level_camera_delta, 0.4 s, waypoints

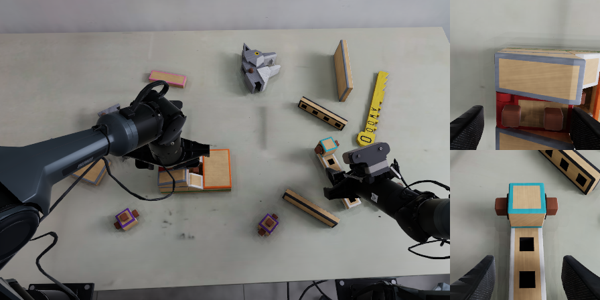R 277 664 279, -24 71 66, 94 1 34, 53. L -102 640 280, -6 99 9, 100 5 6, 72. Camera 717, 2 90 44, 100 -2 0

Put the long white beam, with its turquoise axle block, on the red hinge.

R500500500500500500501 L507494503503500497499
